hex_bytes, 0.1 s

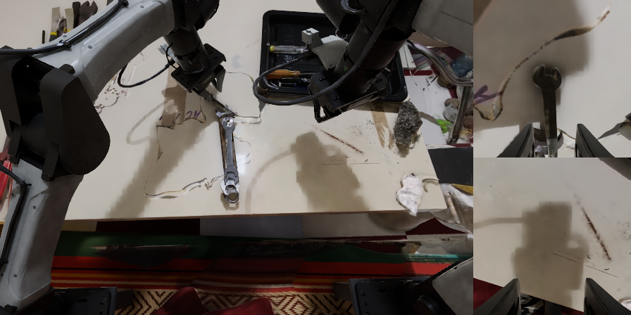R 174 411 268, -1 100 2, 90 0 43, 46. L -50 509 379, 27 96 -3, 72 -18 68, 30. Camera 557, 1 92 39, 100 -1 0

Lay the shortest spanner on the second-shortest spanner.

8008008008008008008868087FB827800800800AF2
